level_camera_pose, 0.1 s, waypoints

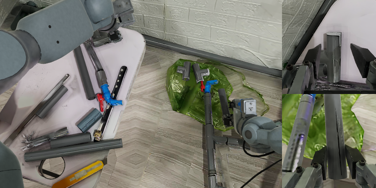R 341 1121 387, -4 88 47, 100 0 8, 28. L -85 868 606, 11 91 40, 35 34 -87, 46. Camera 1196, 0 92 39, 100 0 0
R585780347496588547600500508028 L479717402511591540535534413046

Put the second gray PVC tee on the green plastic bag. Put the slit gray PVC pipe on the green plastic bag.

R586785347495588547600500509000 L478721403510591540535534413047
